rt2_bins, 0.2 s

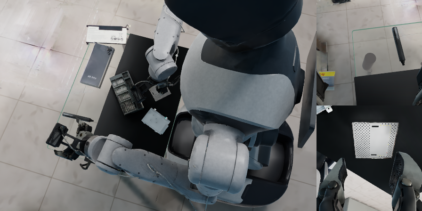R 222 -56 78, 3 2 -100, 70 -72 1, 62. L 465 250 215, 82 -10 -56, -13 -99 -1, 121. Camera 121 321 1128, 7 -27 -96, -97 -26 0

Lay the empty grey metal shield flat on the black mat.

0 128 128 128 128 128 128 126 128 128 128 128 128 128 0
